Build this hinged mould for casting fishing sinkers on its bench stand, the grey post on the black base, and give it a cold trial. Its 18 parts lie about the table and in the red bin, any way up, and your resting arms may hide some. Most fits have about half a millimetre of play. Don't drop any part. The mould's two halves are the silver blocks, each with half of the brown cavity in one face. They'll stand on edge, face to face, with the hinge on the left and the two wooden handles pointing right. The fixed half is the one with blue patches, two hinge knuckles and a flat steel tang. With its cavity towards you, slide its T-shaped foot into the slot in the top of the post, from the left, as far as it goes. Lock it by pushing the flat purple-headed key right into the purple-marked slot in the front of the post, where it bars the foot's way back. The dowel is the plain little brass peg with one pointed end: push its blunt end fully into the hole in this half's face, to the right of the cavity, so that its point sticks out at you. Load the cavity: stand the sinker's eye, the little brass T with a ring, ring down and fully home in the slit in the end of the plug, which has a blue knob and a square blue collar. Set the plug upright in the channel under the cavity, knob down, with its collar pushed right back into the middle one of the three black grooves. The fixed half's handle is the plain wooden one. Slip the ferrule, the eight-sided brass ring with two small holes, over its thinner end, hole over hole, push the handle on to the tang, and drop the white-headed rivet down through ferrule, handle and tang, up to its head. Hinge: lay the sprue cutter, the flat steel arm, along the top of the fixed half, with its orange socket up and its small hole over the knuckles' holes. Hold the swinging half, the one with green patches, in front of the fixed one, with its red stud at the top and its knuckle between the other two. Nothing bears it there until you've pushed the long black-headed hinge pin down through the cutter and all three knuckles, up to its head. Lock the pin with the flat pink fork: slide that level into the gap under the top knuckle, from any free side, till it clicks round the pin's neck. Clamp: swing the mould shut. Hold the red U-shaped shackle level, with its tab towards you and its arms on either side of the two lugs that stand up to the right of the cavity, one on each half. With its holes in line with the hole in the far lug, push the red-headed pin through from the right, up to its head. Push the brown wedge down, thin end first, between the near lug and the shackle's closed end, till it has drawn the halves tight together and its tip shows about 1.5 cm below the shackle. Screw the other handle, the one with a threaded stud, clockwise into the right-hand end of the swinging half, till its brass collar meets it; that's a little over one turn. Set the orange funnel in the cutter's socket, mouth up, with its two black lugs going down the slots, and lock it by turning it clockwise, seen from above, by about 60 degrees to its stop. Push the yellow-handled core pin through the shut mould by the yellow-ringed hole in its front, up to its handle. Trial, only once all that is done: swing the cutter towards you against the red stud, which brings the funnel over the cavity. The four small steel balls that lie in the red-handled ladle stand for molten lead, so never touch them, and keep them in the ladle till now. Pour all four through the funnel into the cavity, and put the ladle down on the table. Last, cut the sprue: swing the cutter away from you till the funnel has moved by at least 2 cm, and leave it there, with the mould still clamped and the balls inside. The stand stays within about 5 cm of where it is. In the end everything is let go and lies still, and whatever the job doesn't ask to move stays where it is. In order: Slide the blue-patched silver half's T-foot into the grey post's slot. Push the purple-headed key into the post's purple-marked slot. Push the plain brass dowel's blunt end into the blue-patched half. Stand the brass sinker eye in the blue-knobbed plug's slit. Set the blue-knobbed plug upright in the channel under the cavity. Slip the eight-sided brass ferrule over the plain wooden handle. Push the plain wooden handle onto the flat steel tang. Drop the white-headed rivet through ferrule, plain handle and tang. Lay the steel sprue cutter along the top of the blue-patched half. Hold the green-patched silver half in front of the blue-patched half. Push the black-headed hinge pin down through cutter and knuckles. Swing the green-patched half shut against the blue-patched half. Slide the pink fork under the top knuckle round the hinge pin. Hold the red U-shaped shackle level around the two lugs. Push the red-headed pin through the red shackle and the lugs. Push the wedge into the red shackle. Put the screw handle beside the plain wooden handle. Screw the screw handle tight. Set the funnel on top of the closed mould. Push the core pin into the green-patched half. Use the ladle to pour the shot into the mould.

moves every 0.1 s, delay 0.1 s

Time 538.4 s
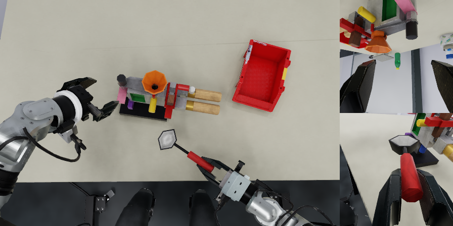C575 R512680270421517559556482581017e568638218 L463649302547571552426499568064e423616239

R516529502491508503490
R513523501493506503490
R509518500494504502490
R508514499495504502490
R507512498495504502490
